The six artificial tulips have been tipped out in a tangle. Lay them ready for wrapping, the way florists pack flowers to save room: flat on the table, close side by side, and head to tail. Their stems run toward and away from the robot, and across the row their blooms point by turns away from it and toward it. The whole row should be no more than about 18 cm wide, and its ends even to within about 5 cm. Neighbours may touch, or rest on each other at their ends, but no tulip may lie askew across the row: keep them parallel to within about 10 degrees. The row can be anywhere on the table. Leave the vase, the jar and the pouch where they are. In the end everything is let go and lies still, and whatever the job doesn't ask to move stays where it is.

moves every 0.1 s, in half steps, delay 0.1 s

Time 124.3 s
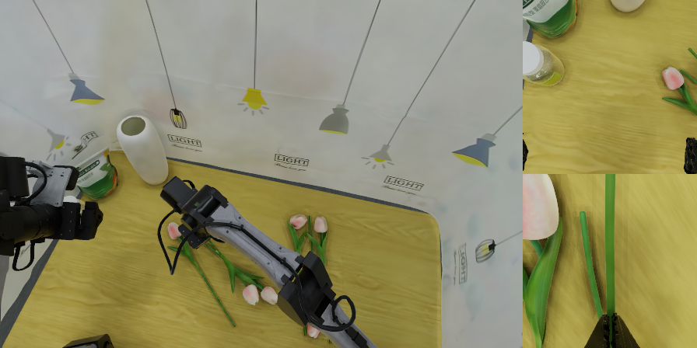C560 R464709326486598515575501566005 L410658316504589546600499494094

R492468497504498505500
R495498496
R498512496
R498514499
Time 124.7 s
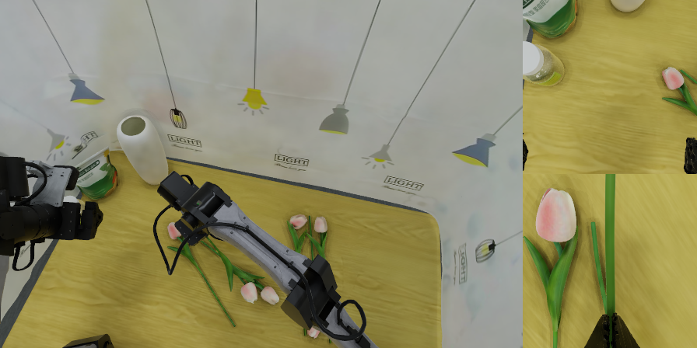C560 R463701326482597519575501567005 L410658316504589546600499494094

R497512500
R497512500
R497512500
R498518499
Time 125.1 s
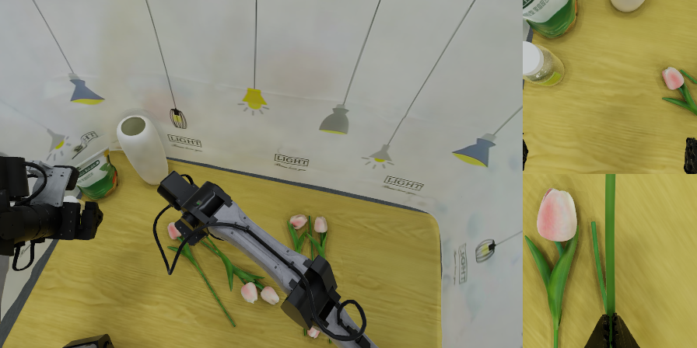C560 R463700326482596519575501567005 L410658316504589546600499494094

R500518500
R501520498
R501518498
R501512498
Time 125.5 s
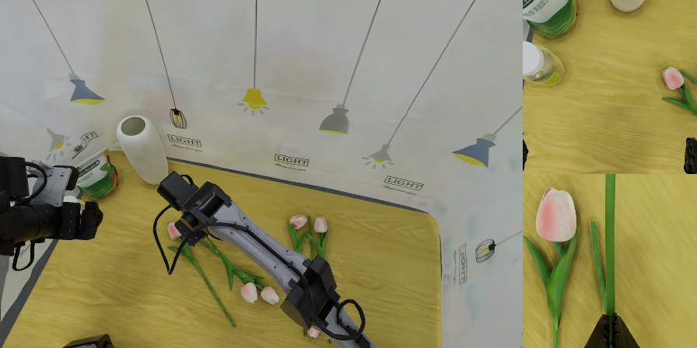C560 R463701326482597519575501567005 L410658316504589546600499494094

R501510498
R501508498
hold
hold
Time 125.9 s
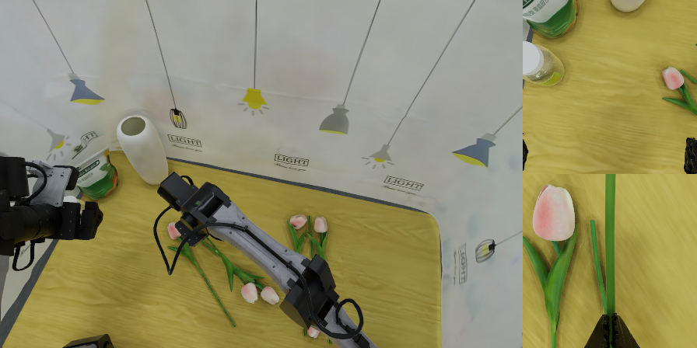C560 R463702326483597518574501567005 L410658316504589546600499494094

hold
hold
hold
hold
R499496502
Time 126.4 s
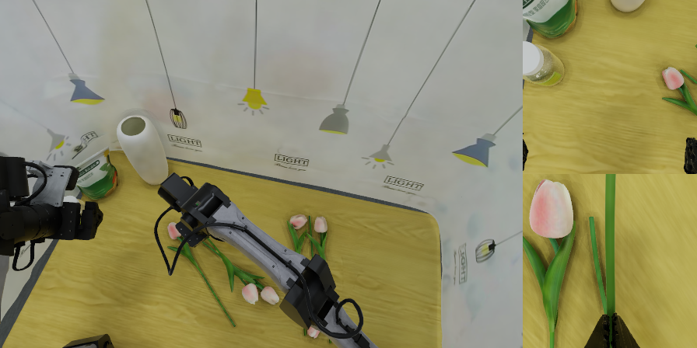C560 R464703325484597517574501567005 L410658316504589546600499494094

R498494503
R496494502
R496494502
R524486500502508501500
R553480499502514501500
R575466495503520502500
R571426512511524513500
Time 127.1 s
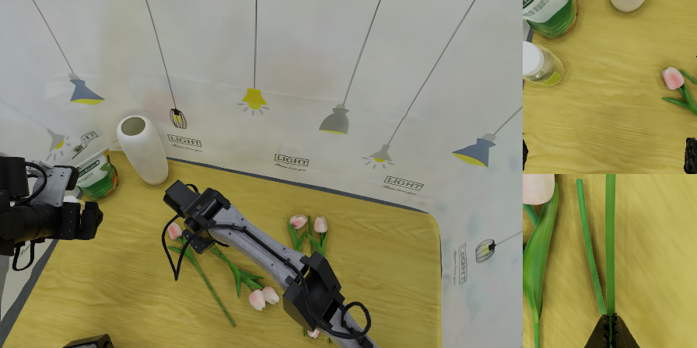C560 R470710321491599512575499566005 L410658316504589546600499494094

R566410526516528519500
R570420523515530516500
R577442514512530511500
R579456508510530507500
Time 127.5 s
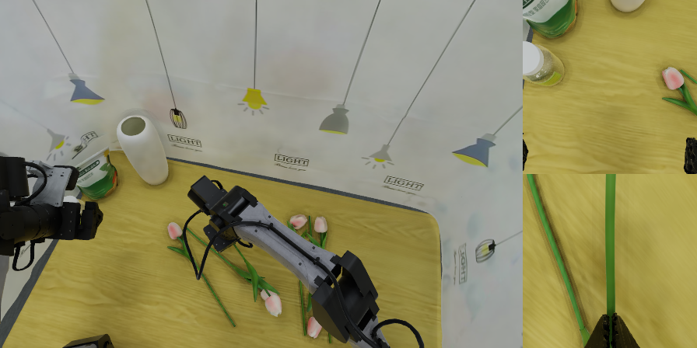C560 R483703321490598514582500558005 L410658316504589546600499494094

R580460509510532507500
R582458510510532507500
R585458512512534507500
R586460511512534507500
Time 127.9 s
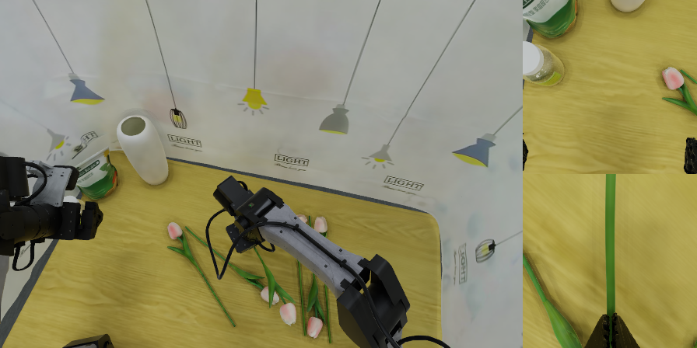C560 R495703320492599514587500549005 L410658316504589546600499494094

R587466509512532504500
R587472509510532503500
R589476510510532503500
R590480509512534501500
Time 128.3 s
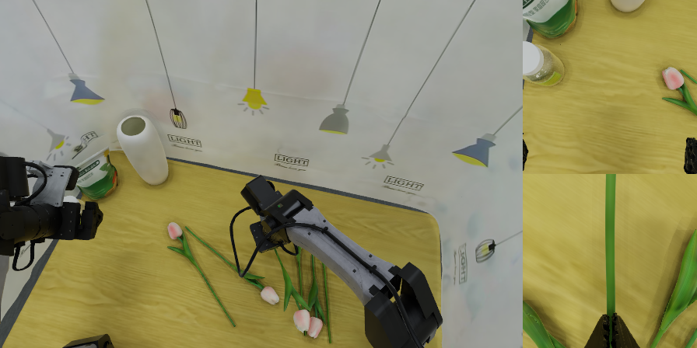C560 R510702319494599514594501535005 L410658316504589546600499494094

R591482507512534501500
R589482508512534501500
R590482509512532501500
R591482507510532500500
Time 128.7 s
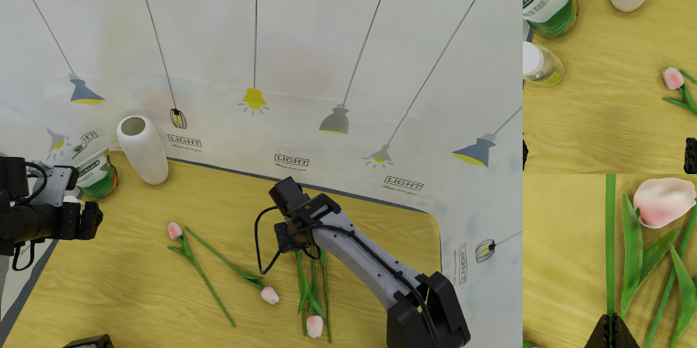C560 R524703318496599514598501521005 L410658316504589546600499494094

R592484506510532500500
R591486504510532500500
R592486503510526500500
R590486502510520500500
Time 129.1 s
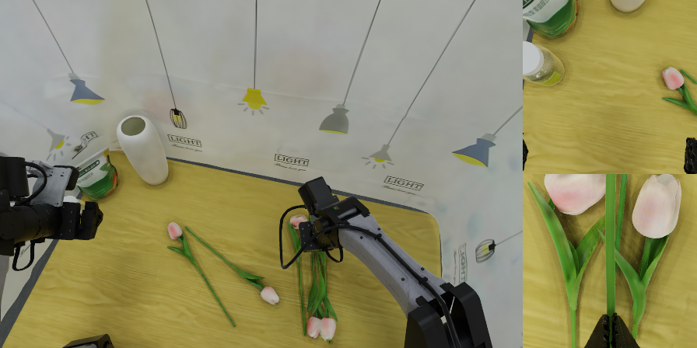C560 R539704318499599514600500506005 L410658316504589546600499494094

R586496501511512498500
R579508501511504498500
R550532502508500499500
R527550507510498500500
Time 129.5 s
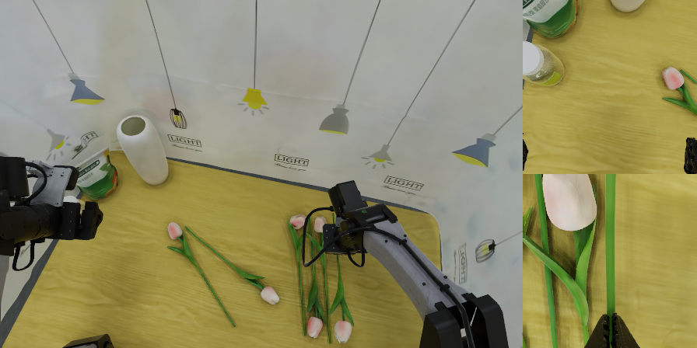C560 R553708316501599514600499497005 L410658316504589546600499494094

R505556514512496501500
R498562516509498501500
R487550518509498501500
R478538516509498501500
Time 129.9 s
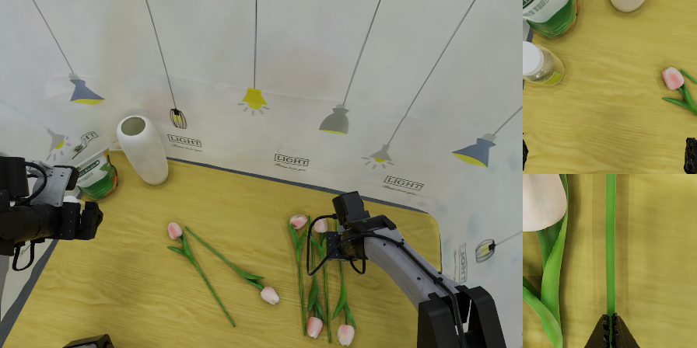C560 R555717316501599515600499498005 L410658316504589546600499494094

R478516516509500501500
R478506514506502502500
R486502509
R491500506
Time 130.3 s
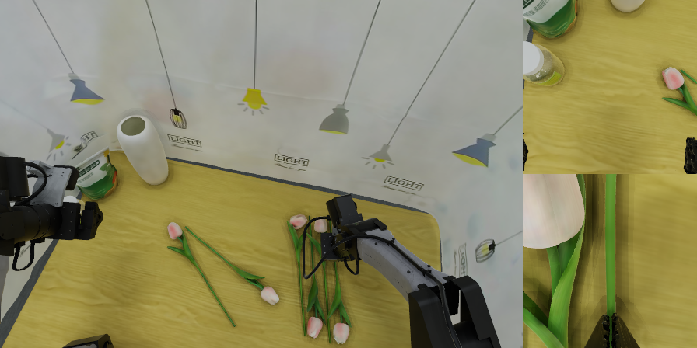C560 R552721317500599517600500501005 L410658316504589546600499494094

R492498507503506500514
R494496508504504501506
R497496508
R497496508504504501500
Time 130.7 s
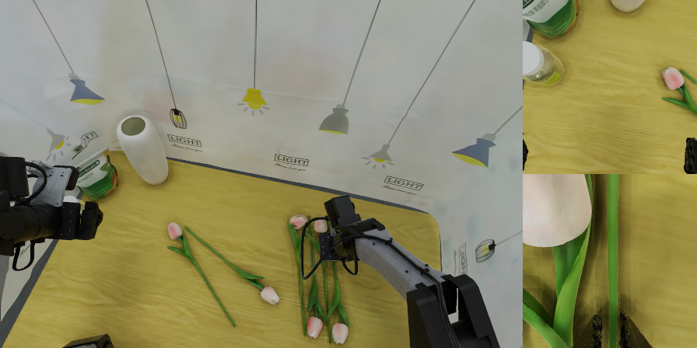C560 R551721317500599517600500500013 L410658316504589546600499494094

R498498506
R498498506
R499498504
hold
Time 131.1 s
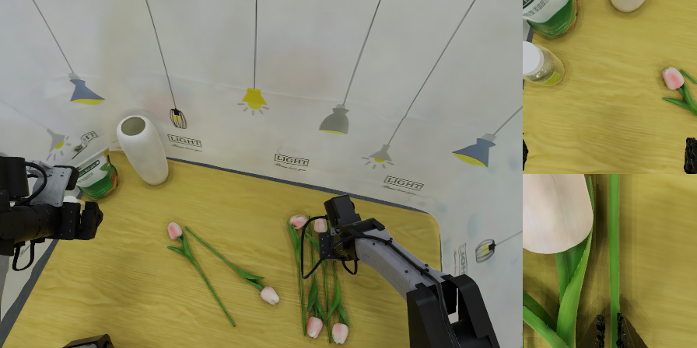C560 R551721318500598518600500499011 L410658316504589546600499494094

R502496501
R501486498503500500500
R502476497507500500500
R500456493515500503500
R503438490521500505500
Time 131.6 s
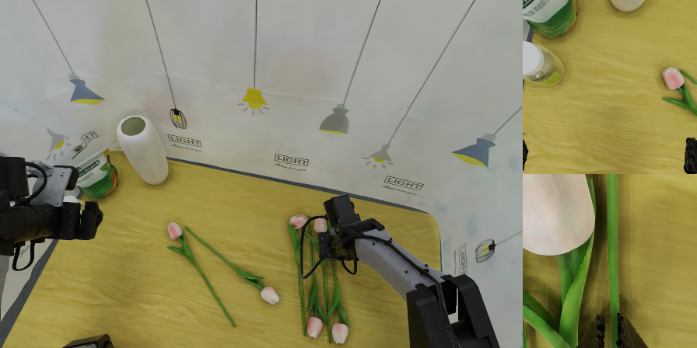C560 R551720318500598519600501499011 L410658316504589546600499494094

R499406484520500507507
R496388482515500506507
R493396472490500503507
R490406470470500500500
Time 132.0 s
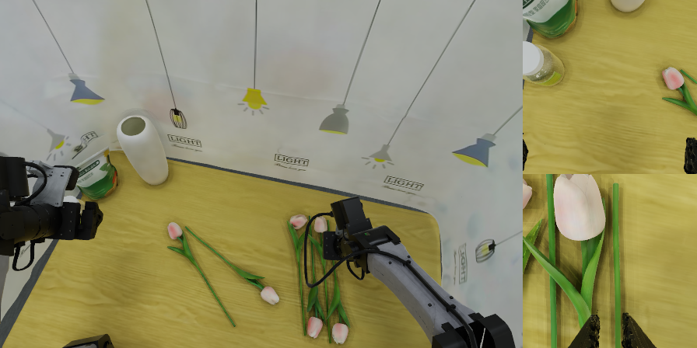C560 R550707317496596529600504499018 L410658316504589546600499494094

R489426467454500499505
R491452451441498496500
R493468438432498495500
R493466431430498494500
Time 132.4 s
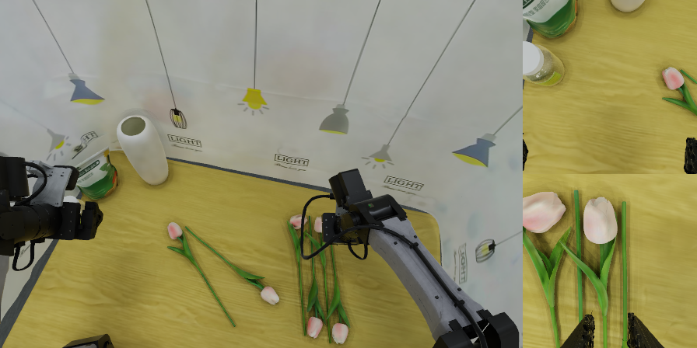C560 R547694320497598518600503498023 L410658316504589546600499494094

R492458432432498495505
R491452431434498496505
R497466433447500498500
R502478437458500499500
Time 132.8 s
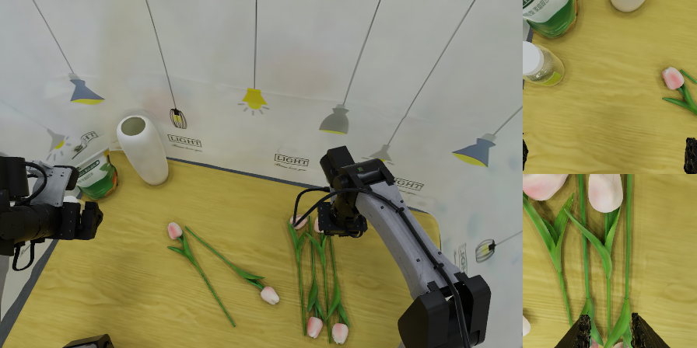C560 R545689319500600494600500498028 L410658316504589546600499494094

R505488439468500499500
R503490455477500501500
R500492466482500501500
R500492470484500501500
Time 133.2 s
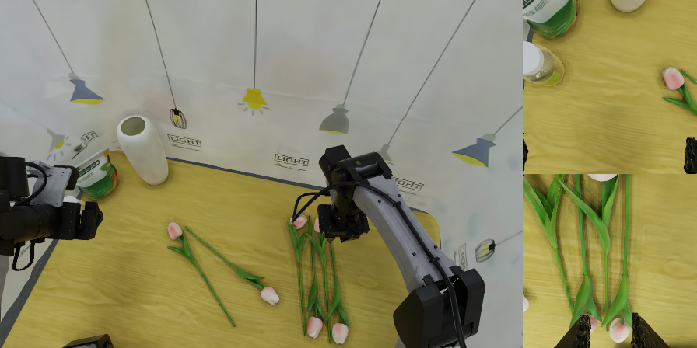C560 R546687314501599484600499498028 L410658316504589546600499494094

R500492476487500501500
R500494483492500501500
R501496488
R501500496
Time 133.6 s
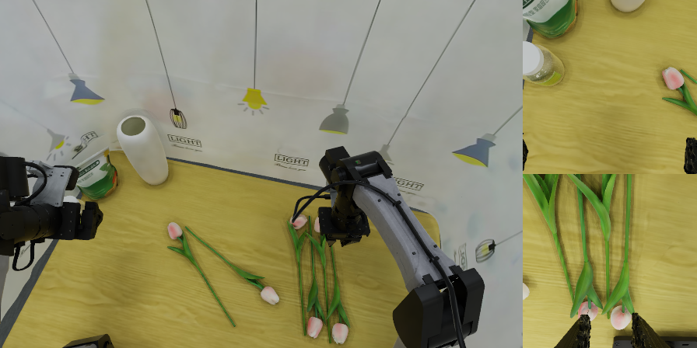C560 R545686311500598479600500498028 L410658316504589546600499494094

R501500498
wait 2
R491502506503496500500
R461508519506488499500
R415518535512476501500
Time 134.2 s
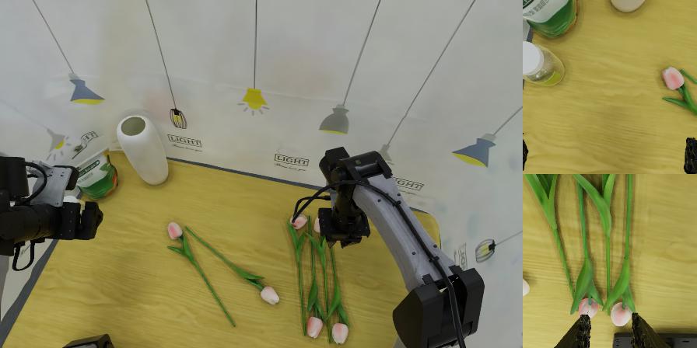C560 R545686311500598479600500498028 L410658316504589546600499494094

R363530546520462503500
R318540543528454506500
R282546537536450509500
R258550519539450514500
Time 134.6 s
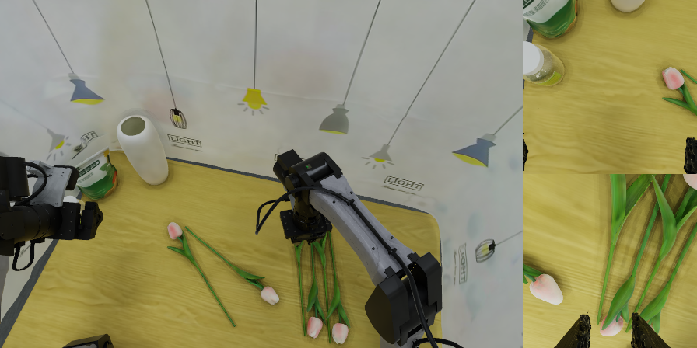C560 R522691313502599483598501522028 L410658316504589546600499494094

R250552496540452519500
R264550474537458520500
R291544464536466522500
R330534468532474521500
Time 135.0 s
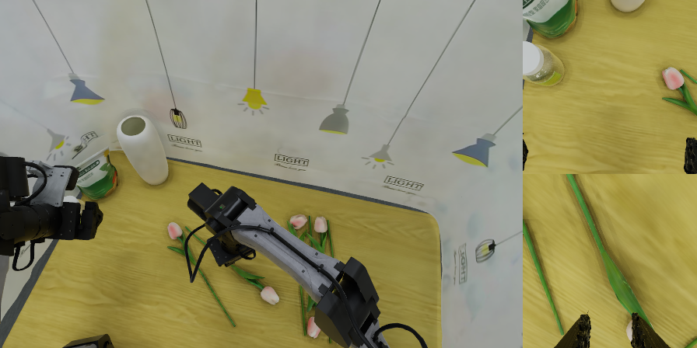C560 R482700305497600495585505552028 L410658316504589546600499494094

R385520488527486517500
R432506515522498514500
R467498538519506509500
R481496543517508507500
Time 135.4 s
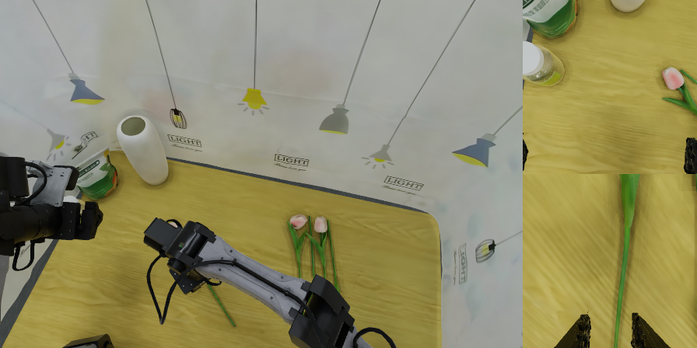C560 R466703296492600500578506563028 L410658316504589546600499494094

R487500538515506506500
R490504535514506505500
R492504534512506504500
R494504528510506503500
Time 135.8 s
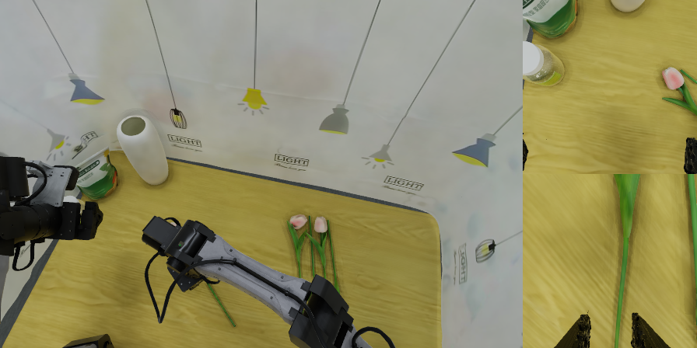C560 R464703297490600502578506562028 L410658316504589546600499494094

R496504519508504503500
R496506509
R497506500
hold
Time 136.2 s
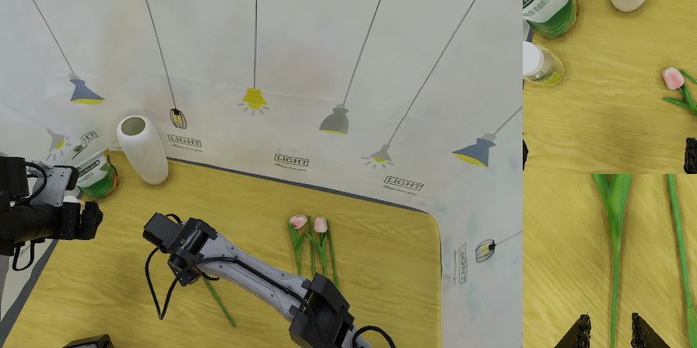C560 R464703301489599507580504560028 L410658316504589546600499494094

hold
R501500496
R501500496
R501500496
R501500496
hold
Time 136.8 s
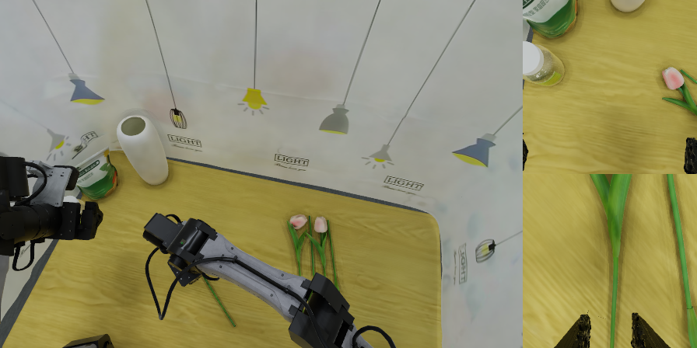C560 R464704301489599508580504560028 L410658316504589546600499494094

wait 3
R501526498496502495500
R500554500493504490500
R502582501491504486500
R500598500490504483500
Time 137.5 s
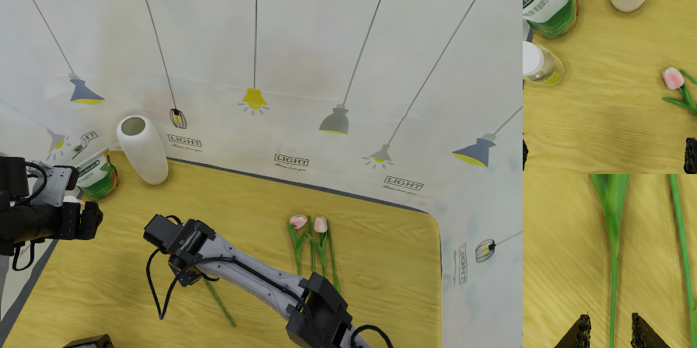C560 R464708301492599506580503560028 L410658316504589546600499494094

R496572502493502490500
R491540506496502495500
R486514509
R485508507
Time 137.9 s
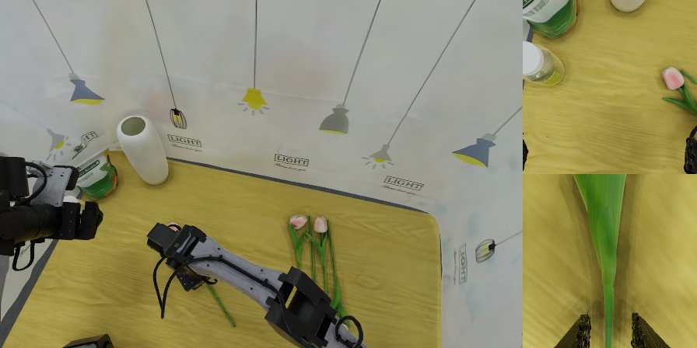C560 R465721300500600501581499559028 L410658316504589546600499494094

R492510504500500500500
R493510502
R495510504498500499495
R495506504500500500495
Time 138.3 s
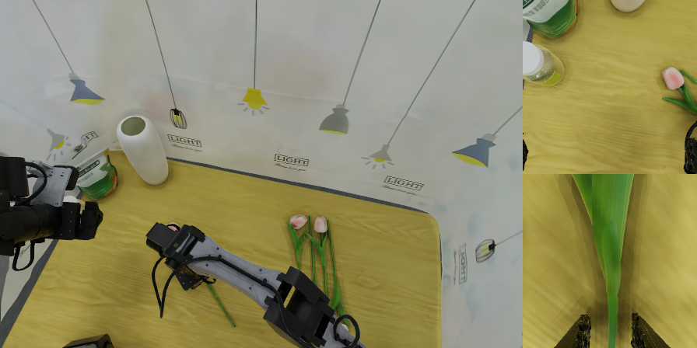C560 R464722301500600501581499559027 L410658316504589546600499494094

R495502504500500500494
R496502502500500500494
R496502502500500500494
R497502500498500499494
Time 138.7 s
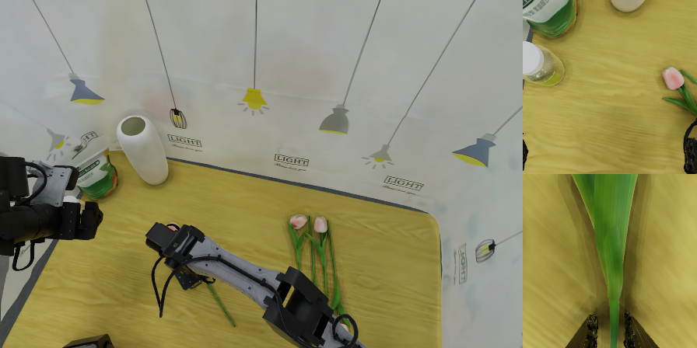C560 R464722301499600501581500559018 L410658316504589546600499494094

R500502500498500499494
R502502497498500499495
R506502495498500496495
R506502495498500496495
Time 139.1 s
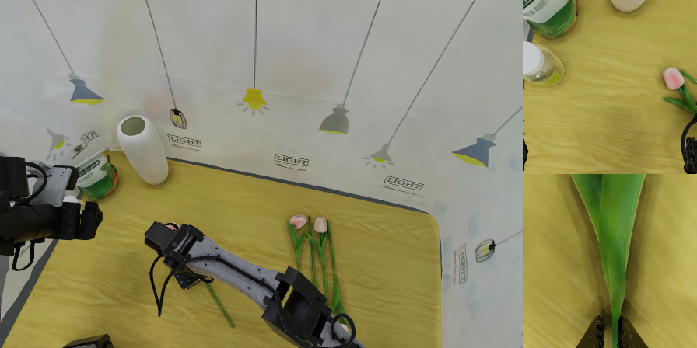C560 R463722302498600502581500559009 L410658316504589546600499494094

R508502496498500496495
R507502498498500499495
R507502498
R506502495
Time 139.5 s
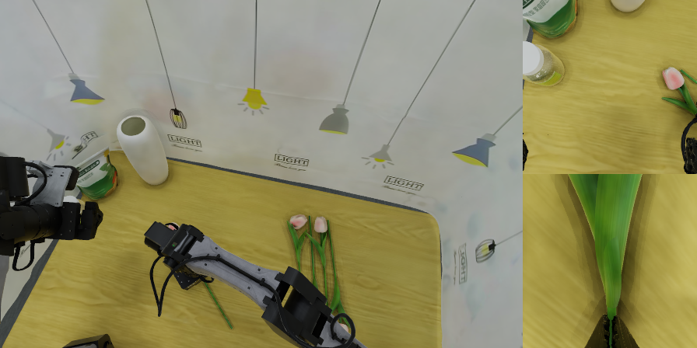C560 R463722302499600502581500559004 L410658316504589546600499494094

R506502495
R505490496500500500507
R505478496
R505448496500500503500
R505418496501500506500
R505382496502500507500
R497352500505500511500
R488368506507500515500
R495410504505500511500
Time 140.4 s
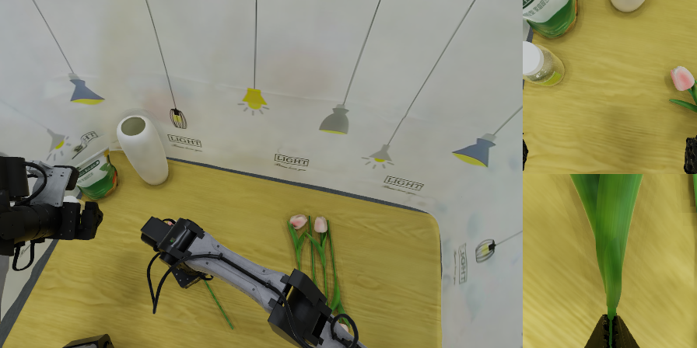C560 R463711301498600502581500559004 L410658316504589546600499494094

R508462496
R507474498
R498474503502502507500
R492474507503500510500
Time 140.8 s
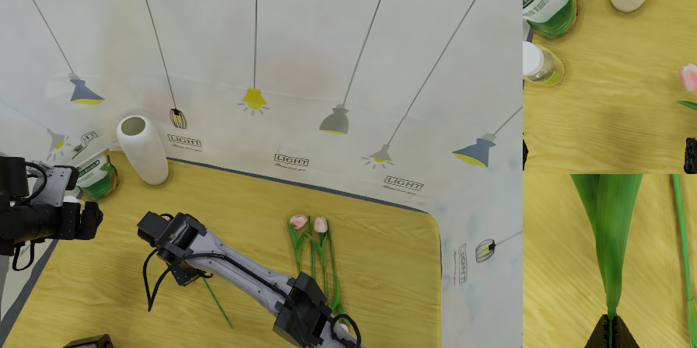C560 R464706300499600501581500559004 L410658316504589546600499494094

R491474506503500510500
R491474506503500510500
R491476506503500510500
R491476506504500508500
R492480504504500508500
R492490504504500505500
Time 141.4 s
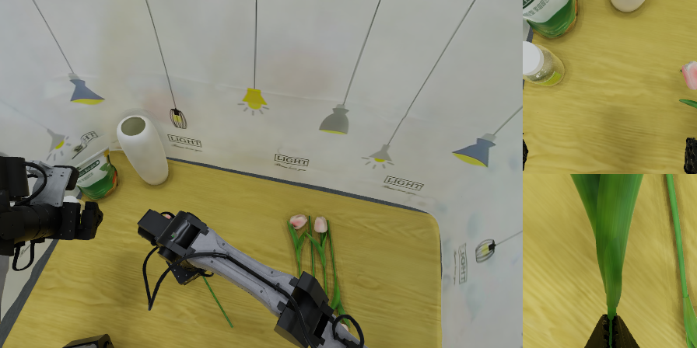C560 R465704301498600502581501559004 L410658316504589546600499494094

R493498502
R496506502
R497510500
R498510499
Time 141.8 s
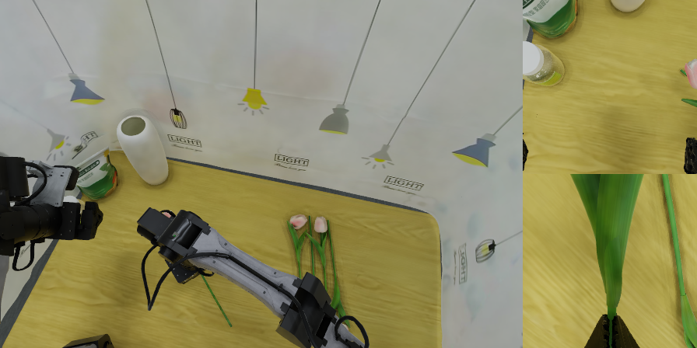C560 R464702301495600503581502559004 L410658316504589546600499494094

R498508499
R500508497
R502508497
R502508497
R502508497
R501506498
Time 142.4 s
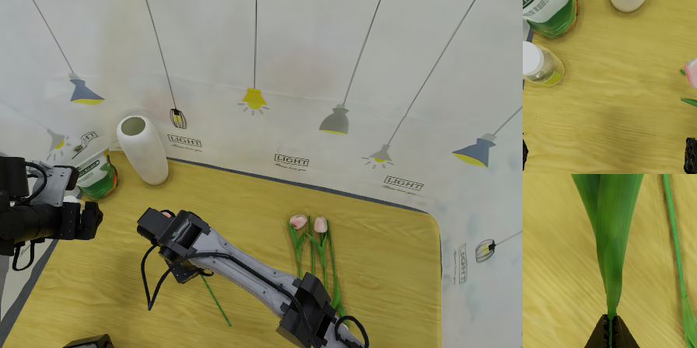C560 R464702301495600504581502559004 L410658316504589546600499494094

R501506498
R500506497
R501506498
hold
hold
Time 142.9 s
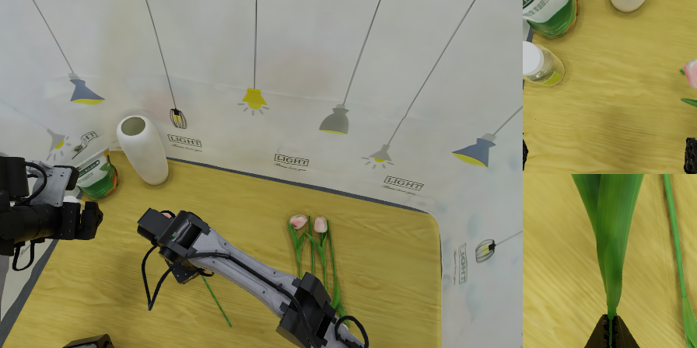C560 R464702301496600503581502559004 L410658316504589546600499494094

hold
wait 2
R527500500498506499500
R556500498498512499500
R576488498499516502500
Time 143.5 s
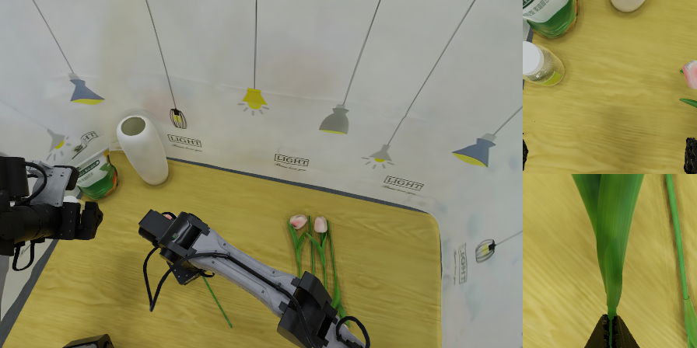C560 R467706300499600501581500558004 L410658316504589546600499494094

R571462512506520512500
R560452519510522517500
R560462516509520514500
R563474512507520510500
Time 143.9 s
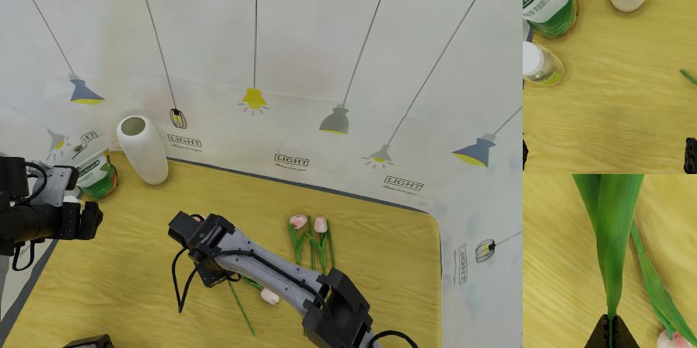C560 R480706299502600500586498551004 L410658316504589546600499494094

R567482509504520508500
R571480507505520506500
R572478510505520506500
R573476509505520506500
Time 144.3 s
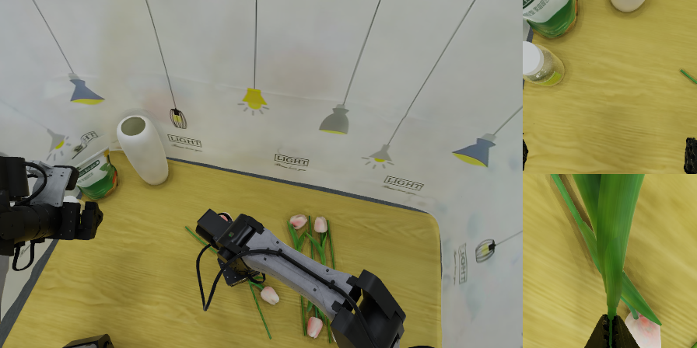C560 R495705299502600500591499540004 L410658316504589546600499494094

R574478507505520506500
R575480505504518505500
R576482504504518505500
R576482504504518505500
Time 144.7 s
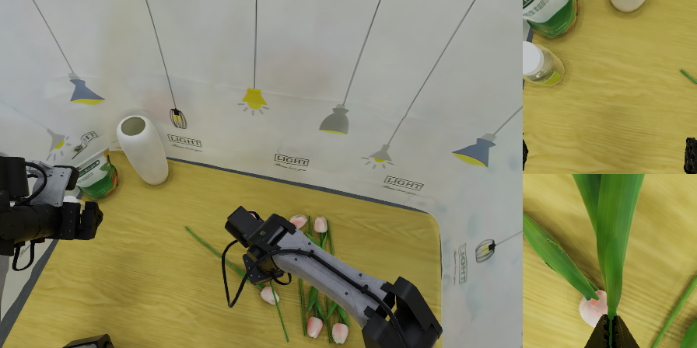C560 R508704299501600500595499530004 L410658316504589546600499494094

R578484502502518504500
R578484502502518504500
R578486502502516504500
R580488499502514504500
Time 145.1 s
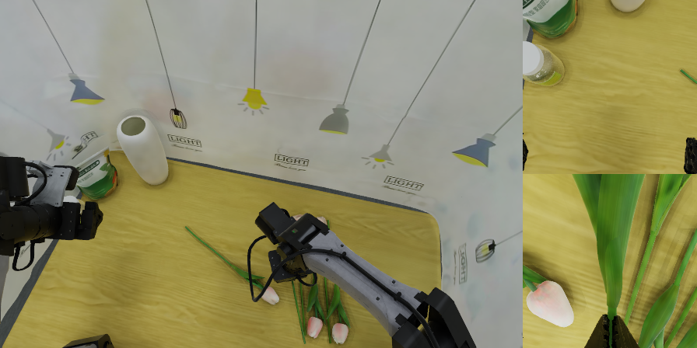C560 R522703299501600500598499518005 L410658316503589546600499494094

R578488498502514501500
R578488498502512501500
R578488498502510501500
R582490496502510501500
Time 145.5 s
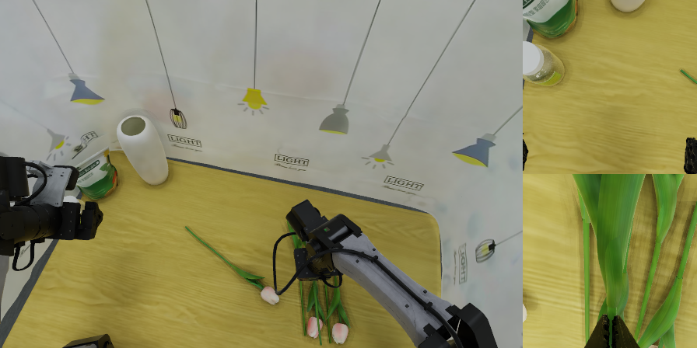C560 R535703299501600499600499506005 L410658316503589546600499494094

R582490496502510501500
R582492496
R581494494
R574512494500492500500
